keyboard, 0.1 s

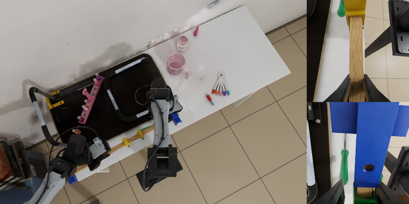R 33 1130 218, 5 98 -18, 55 -18 -82, 40. L -203 1136 75, 63 75 19, 48 -19 -85, 16. Camera 1249, 0 97 26, 100 0 0

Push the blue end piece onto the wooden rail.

R> a1 r1 L> a1 x16
